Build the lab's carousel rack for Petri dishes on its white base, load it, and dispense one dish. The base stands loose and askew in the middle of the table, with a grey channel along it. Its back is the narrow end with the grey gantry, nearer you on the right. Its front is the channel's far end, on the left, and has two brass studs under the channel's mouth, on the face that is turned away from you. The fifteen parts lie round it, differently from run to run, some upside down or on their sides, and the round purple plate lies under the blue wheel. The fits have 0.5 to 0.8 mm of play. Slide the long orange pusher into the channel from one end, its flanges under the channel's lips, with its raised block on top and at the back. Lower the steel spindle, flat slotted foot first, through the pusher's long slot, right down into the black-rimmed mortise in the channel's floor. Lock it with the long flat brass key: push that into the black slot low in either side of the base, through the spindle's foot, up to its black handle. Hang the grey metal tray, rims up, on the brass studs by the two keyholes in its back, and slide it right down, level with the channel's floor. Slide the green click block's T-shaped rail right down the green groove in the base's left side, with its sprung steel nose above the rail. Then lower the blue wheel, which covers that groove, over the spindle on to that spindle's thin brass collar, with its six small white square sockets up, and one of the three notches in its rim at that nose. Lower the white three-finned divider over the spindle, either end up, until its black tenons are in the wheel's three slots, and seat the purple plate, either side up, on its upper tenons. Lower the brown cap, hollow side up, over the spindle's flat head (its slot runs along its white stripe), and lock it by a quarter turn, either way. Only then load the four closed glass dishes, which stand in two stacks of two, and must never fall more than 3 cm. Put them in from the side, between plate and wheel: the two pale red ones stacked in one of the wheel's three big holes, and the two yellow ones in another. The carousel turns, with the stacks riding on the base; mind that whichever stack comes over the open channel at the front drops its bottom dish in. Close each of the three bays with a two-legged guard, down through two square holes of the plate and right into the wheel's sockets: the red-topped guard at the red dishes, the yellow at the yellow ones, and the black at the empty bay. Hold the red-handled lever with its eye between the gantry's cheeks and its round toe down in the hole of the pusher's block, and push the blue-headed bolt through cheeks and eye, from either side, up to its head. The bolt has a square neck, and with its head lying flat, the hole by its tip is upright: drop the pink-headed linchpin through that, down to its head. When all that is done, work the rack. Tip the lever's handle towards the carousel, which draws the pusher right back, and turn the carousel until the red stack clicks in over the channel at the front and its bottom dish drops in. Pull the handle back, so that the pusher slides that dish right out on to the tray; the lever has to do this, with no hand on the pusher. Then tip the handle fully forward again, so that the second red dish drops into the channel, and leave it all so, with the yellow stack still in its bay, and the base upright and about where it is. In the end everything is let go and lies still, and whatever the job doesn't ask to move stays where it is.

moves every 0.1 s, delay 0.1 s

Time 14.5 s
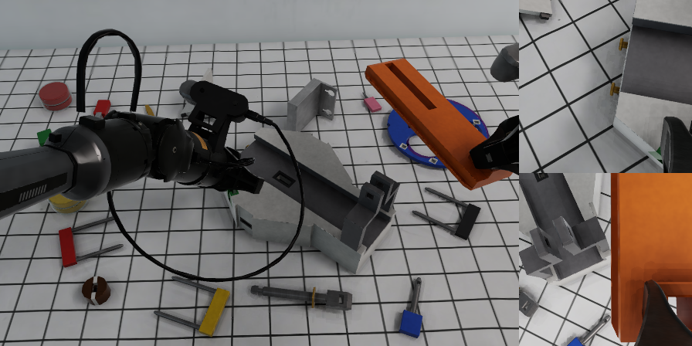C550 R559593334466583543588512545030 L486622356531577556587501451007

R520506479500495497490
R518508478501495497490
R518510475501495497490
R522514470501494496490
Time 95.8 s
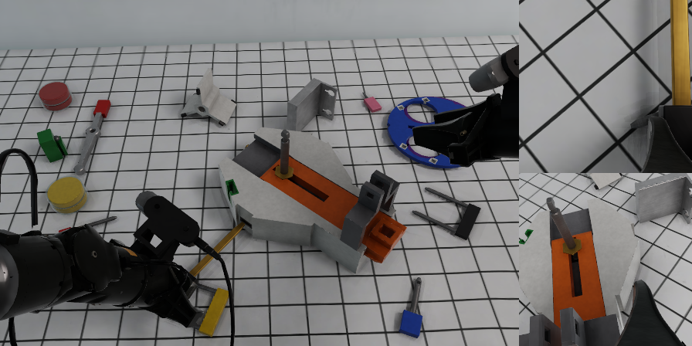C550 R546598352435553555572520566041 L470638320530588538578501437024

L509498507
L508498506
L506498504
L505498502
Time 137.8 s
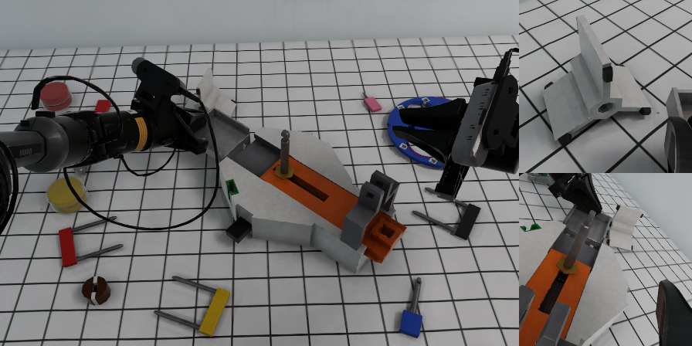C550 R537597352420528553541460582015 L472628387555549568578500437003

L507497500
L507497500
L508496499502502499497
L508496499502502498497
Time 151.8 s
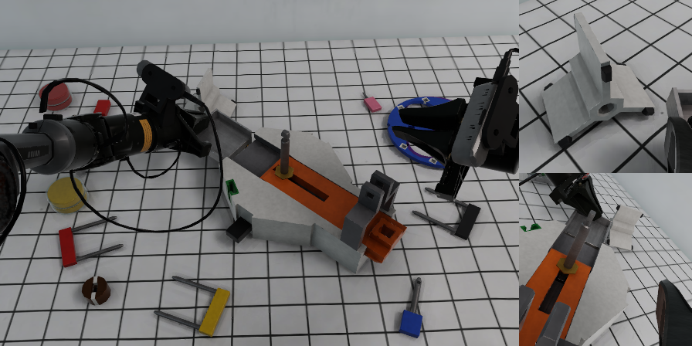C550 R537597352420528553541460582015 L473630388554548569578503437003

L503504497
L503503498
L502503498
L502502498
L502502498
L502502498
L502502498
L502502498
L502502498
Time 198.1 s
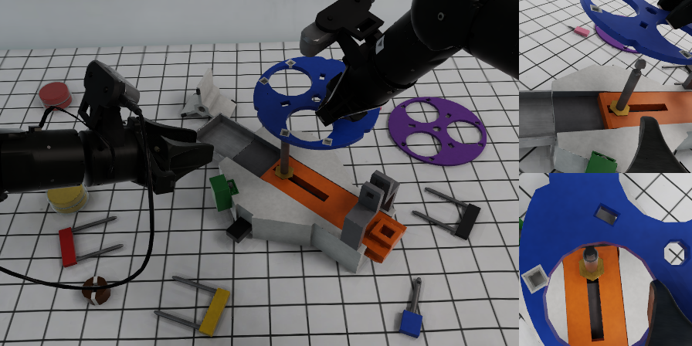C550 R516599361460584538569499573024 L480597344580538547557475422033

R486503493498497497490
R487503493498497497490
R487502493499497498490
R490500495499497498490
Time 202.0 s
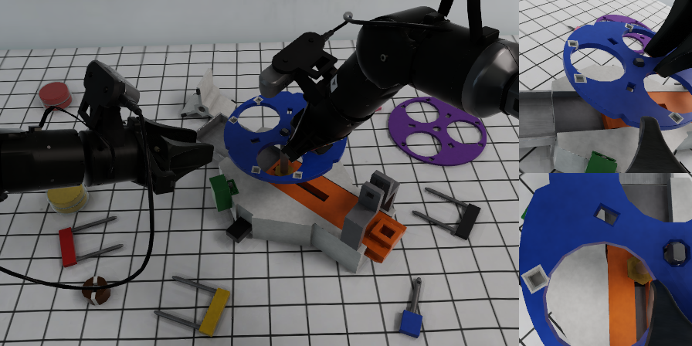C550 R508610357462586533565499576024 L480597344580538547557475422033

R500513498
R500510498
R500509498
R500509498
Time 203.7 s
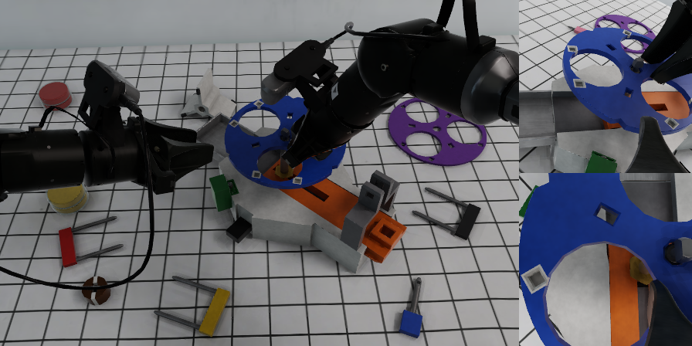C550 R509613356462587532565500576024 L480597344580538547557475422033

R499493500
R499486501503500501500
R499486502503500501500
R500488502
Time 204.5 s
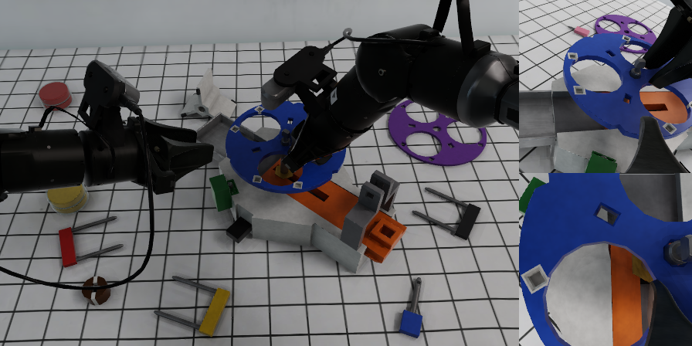C550 R509613356462587532565500576024 L480597344580538547557475422033

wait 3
R500509499
R500517499499500499500
R499525499
R499529499498499499500
R500527499
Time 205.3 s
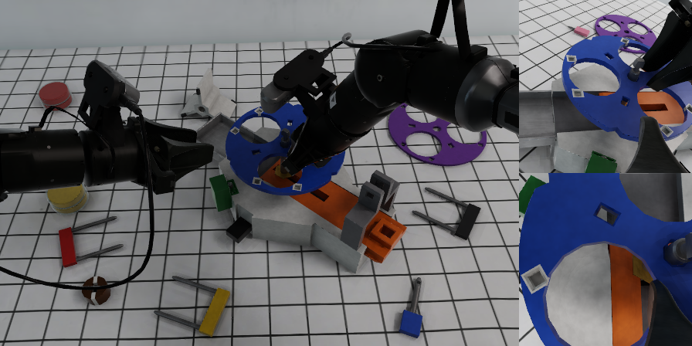C550 R508616357462586533565500576024 L480597344580538547557475422033

R500525498
R500521499498500499500
R499520499
R500518499
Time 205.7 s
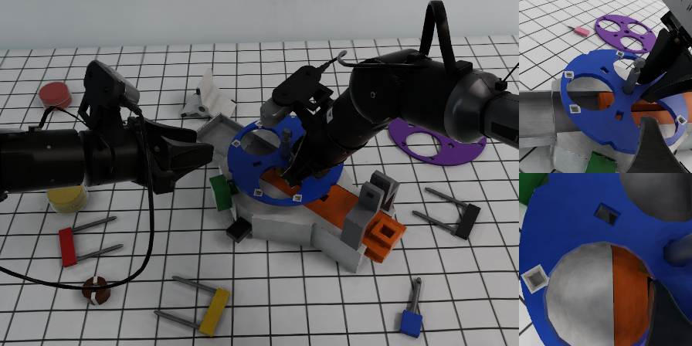C550 R509621356463587532564499577024 L480597344580538547557475422033

R500517499
R500517498
R500518499
R500518499
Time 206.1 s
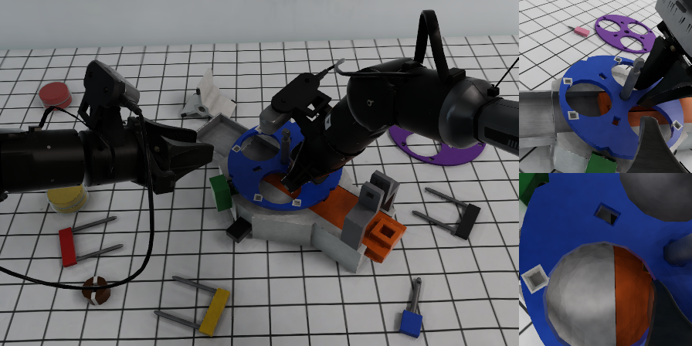C550 R509624356463587532564499576024 L480597344580538547557475422033

R500516499
R500513499
R500510499
R500509498
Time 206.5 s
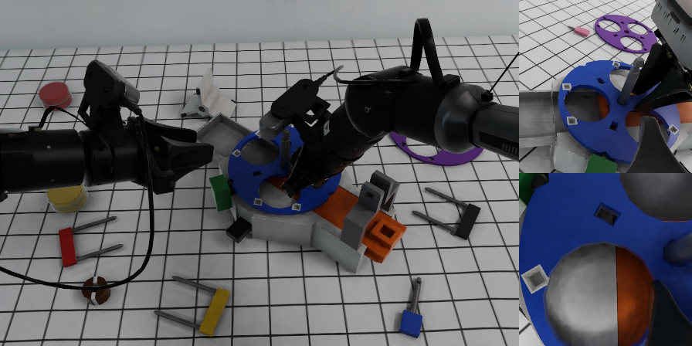C550 R509626356463588532564499577024 L480597344580538547557475422033

R500509498
R500508498
R500505499
R501504499
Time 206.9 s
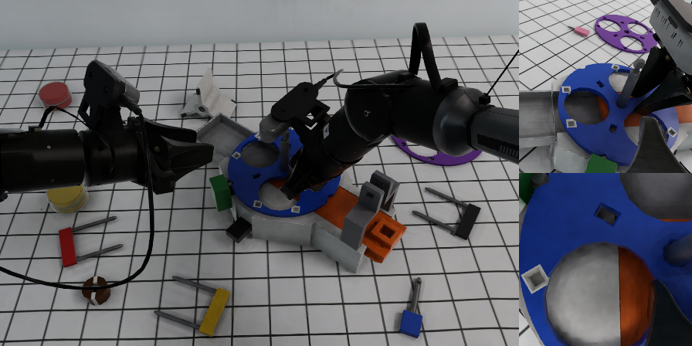C550 R508627356463587532564500576024 L480597344580538547557475422033

R501503499
R500503499
R500503499
R500503499
R501503499
R501503499
R501503499
R500502499
R500502499
R501502499
R501502500
R501502500
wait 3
R500502499499500499514
R500502499499500499512
R500500500500500500507
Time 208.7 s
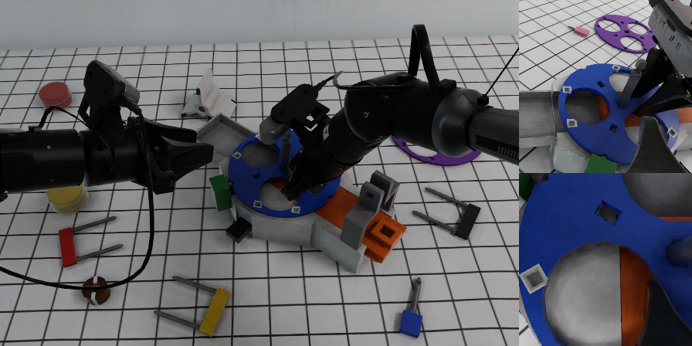C550 R508628356463587531564500577036 L480597344580538547557475422033

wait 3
R504488497 L501505502497499502500
R507477495 L501509503493497505500
R515466494498501500500 L499509502491491508500
R521455497498502502500 L498509499490486510500
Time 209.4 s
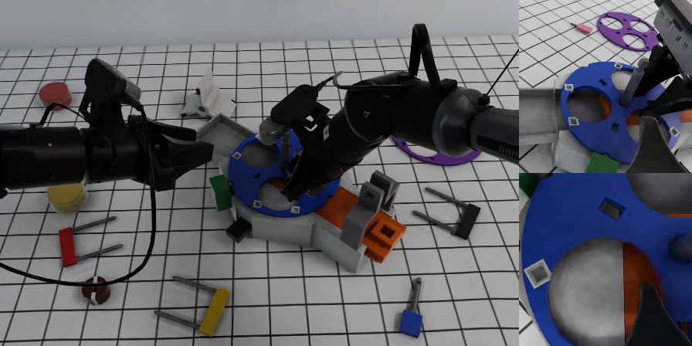C550 R509626354464589529564501577036 L479598344577542547560474425033

R518460501500502503500 L498506498494488508500
R521461508500503507500 L495507503495488507500
R526462511499504509500 L492510507495488507500
R531461514499505511500 L490510510494487508500
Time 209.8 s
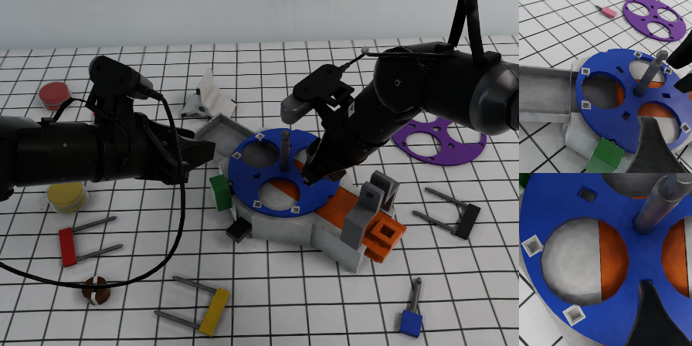C550 R517619355462589526567507574036 L479598345567551554572474435033

R531455515501503513500 L489511521495487509494
R527450514504501515500 L488510532496487510494
R523449512506500515500 L488511538497488510500
R519451509508497515500 L489515541497489510500
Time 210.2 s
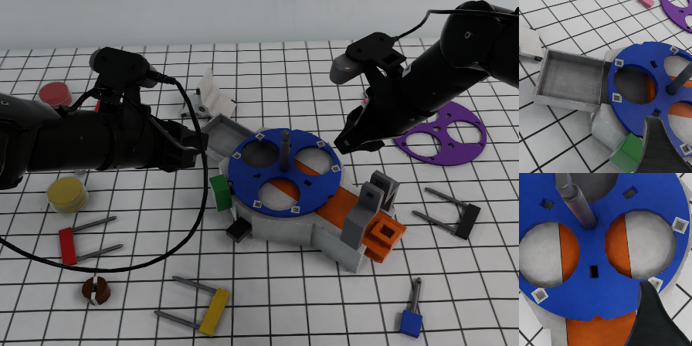C550 R527609360451583527569518570036 L475601352555559559581478446028

R516454506510495514500 L489516544498490509500
R514457504510494514500 L490515544498491509500
R513467501510493513500 L491514545499492509500
R511475498510493512500 L492514545500492509500
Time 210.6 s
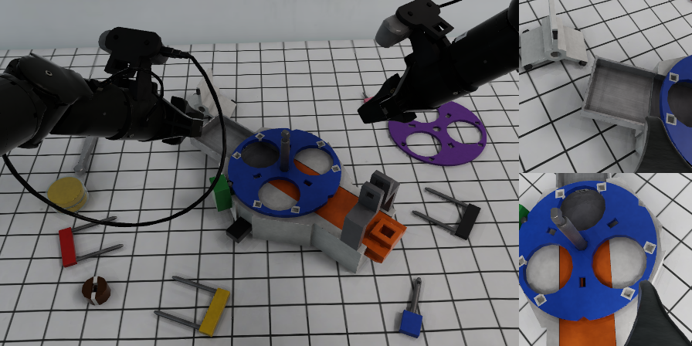C550 R532600363438572531564523574036 L472605366544566561588484455028

R510480497510492512500 L493514544500492508500
R509482497511494510500 L493515545501492508500
R509481499511495509500 L494515545502492508500
R508482499510496508500 L494515542502492507500
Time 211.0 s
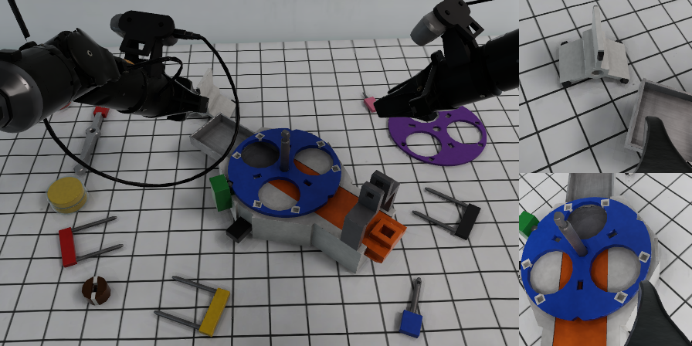C550 R536599364429563532557524578036 L469610380533570563592491462028

R505482499508497506500 L497510528502495505500
R504481499508498505500 L498509523502496504500
R504480499507498504500 L500509521502496503500
R504479499507498504500 L501509521502496503500
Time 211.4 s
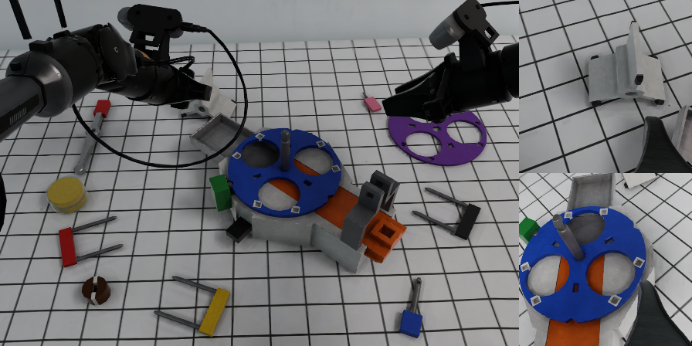C550 R538598364426557535555523580036 L467613388526571566594496467028

R504479499506499503500 L501509518502497503500
R502480498505499503500 L501507515502498503500
R501482497505498502500 L502506512
R500483497504498502500 L503506510
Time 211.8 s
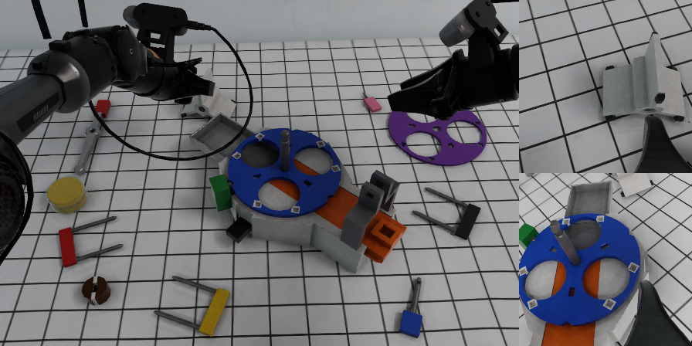C550 R539597365425555536555522580036 L466616393522571567596498471028

R500484497504498502500 L503506509
R499485497503499501500 L504507509
R499485497503499501500 L504507509501499501500
R499487498503499501500 L503505507
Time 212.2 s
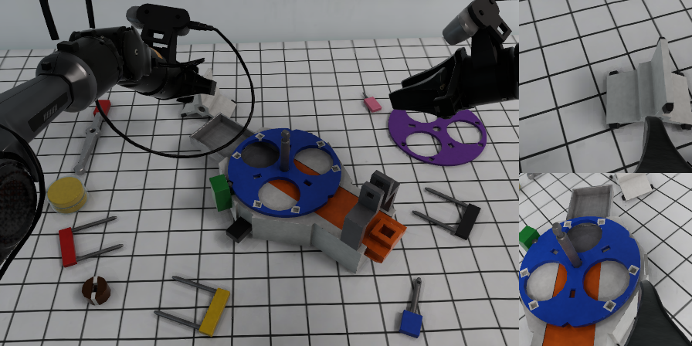C550 R539595365424554537554521581036 L467618395521571567596498471028

R499492498 L503503505
R500496500 L503501503
L503500502
L503500502
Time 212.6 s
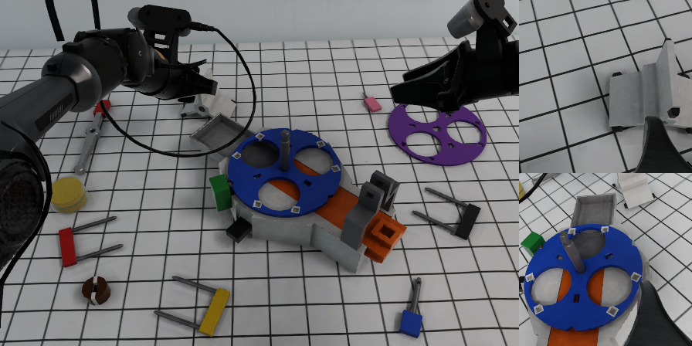C550 R539593364423553537554520582036 L466618396520571567596499472028

L504500502
L503500502
L502500502
L501499502
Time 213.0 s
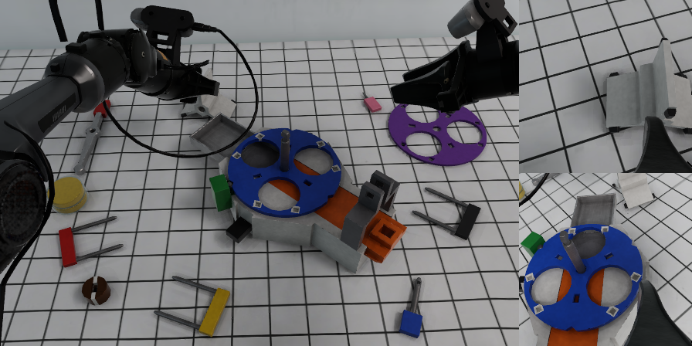C550 R539593364423553537554520582036 L467619396520572567596499472028

L500498502
L500498502
hold
hold
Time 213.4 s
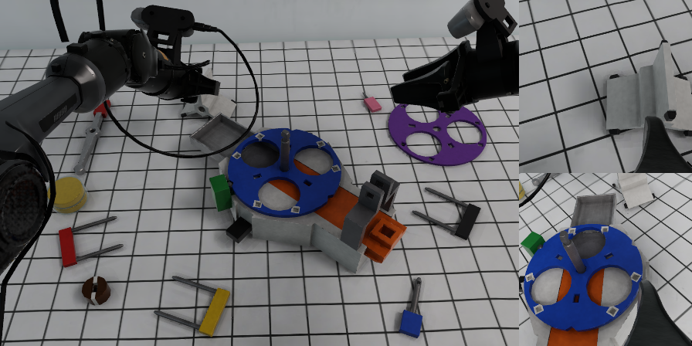C550 R539593364423553537554520582036 L467619397520571567596499472028

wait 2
L503508506
L506513511500501501500
L506515512
L506515511
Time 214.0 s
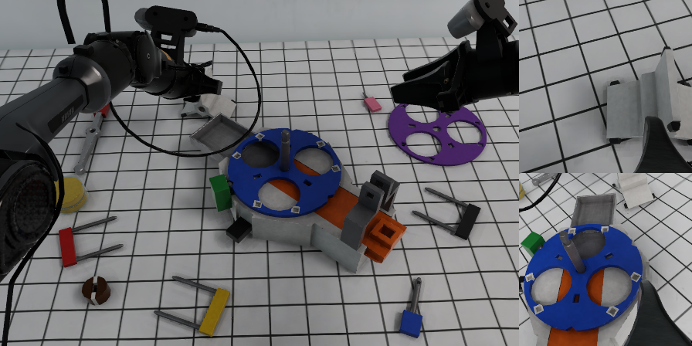C550 R539593364423553537554520582036 L469622400520571568596500471028

L504512509
L503510507
L503509505
L502507503
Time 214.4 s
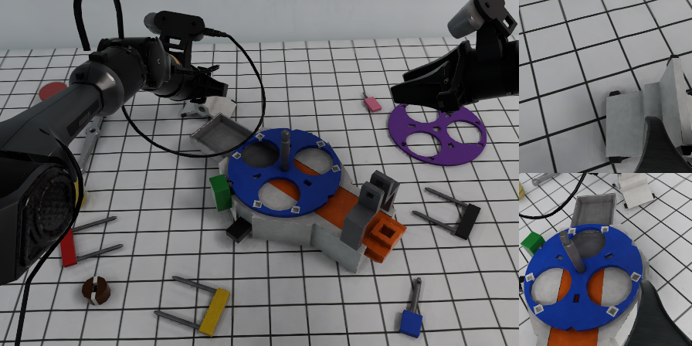C550 R539593364423553537554520582036 L470625403520570569596501471028

L502507503
L502507503
L502508503
L502507501
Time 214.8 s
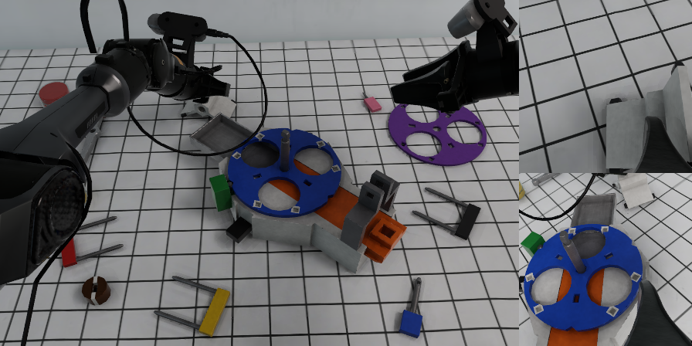C550 R539593364423553537554520582036 L470626405520570569596501471028

L501505499
L500503497
L500502497
L500502497
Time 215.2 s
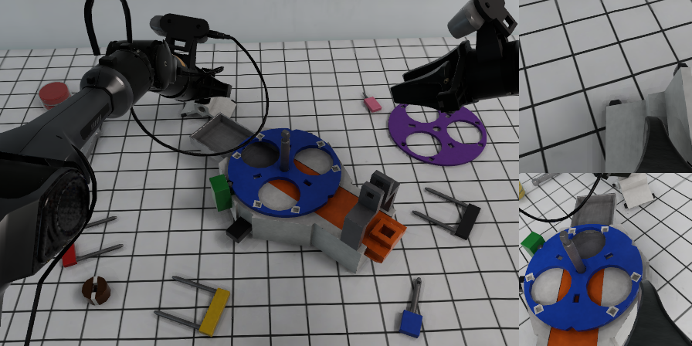C550 R539593364423553537554520582036 L471627406520570568596500471028

L500501497
hold
L500500499499500500472
L500499499500500500472
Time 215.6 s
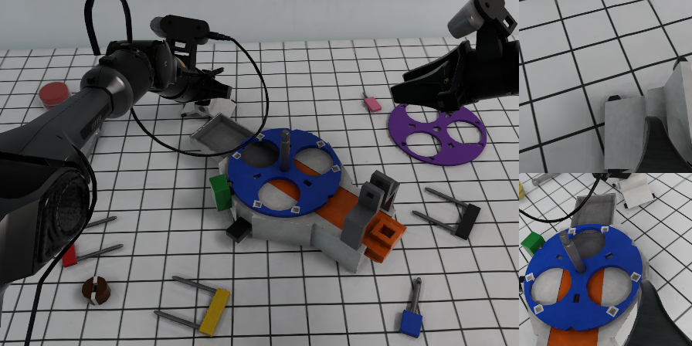C550 R539593364423553537554520582036 L471628405520571567596500471015

L500499500500500500485
L500499500500500500495
L500499500500500500494
L500499501500500500494
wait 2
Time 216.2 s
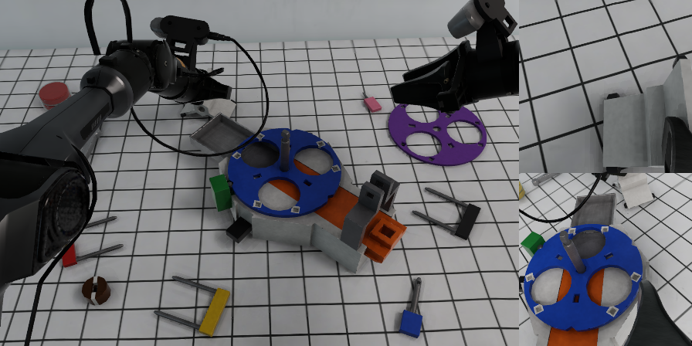C550 R539593364423553537554520582036 L471628405520572567596500471006

hold
hold
hold
hold
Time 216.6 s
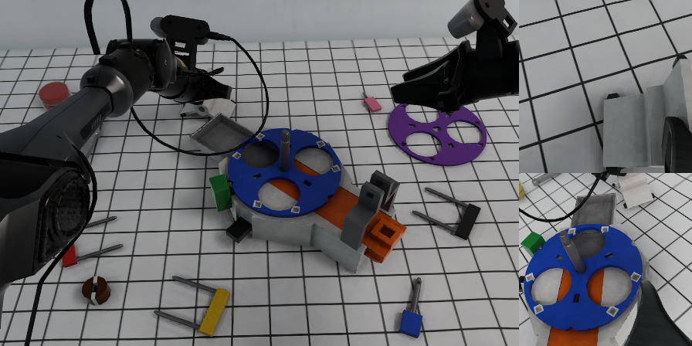C550 R539593364423553537554520582036 L471628405520572567596500471006

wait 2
L500488500
L500477500
L501459497500497496494
L503443495499495493494
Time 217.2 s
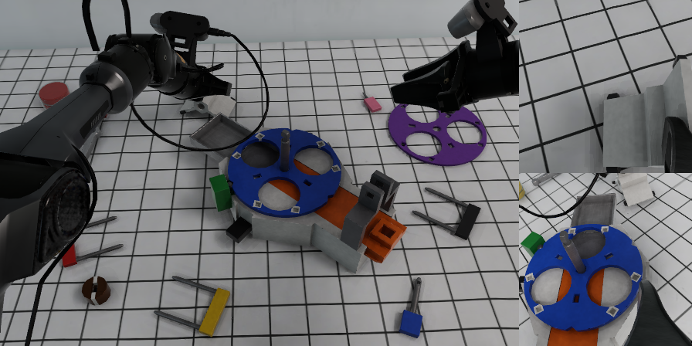C550 R539593364423553537554520582036 L471624405520572566596499471006

L505435489497491488494
L507434484496488484494
L508443479494486481494
L509451478493485480494
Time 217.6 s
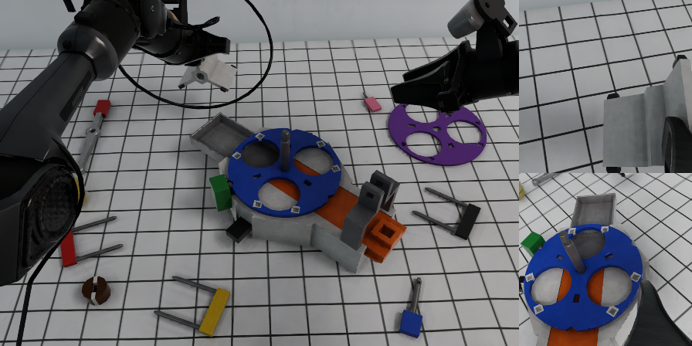C550 R539593364423553537554520582036 L472604402522571567598486483006

L510459477492485480494
L510463477492485480494
L510466476491485480494
L510468476491486479494
